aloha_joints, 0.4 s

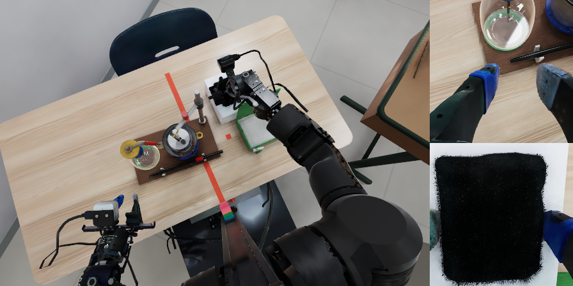R joints 44 19 -40 47 42 -14 -54, 422 -173 89, 40 0 -92, 0 -100 0, 74. L joints 55 -46 -21 123 -42 -11 18, 210 221 190, 73 -28 -62, -36 -93 0, 31. Camera 144 1 770, 18 -8 -98, -41 -91 0
[0.960, -0.795, -0.373, 2.142, -0.729, -0.189, 0.323, 0.33, 0.764, 0.334, -0.701, 0.821, 0.727, -0.236, -0.945, 0.80]

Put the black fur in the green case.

[0.960, -0.795, -0.373, 2.142, -0.729, -0.189, 0.323, 0.35, 0.765, 0.333, -0.701, 0.818, 0.729, -0.234, -0.946, 0.64]
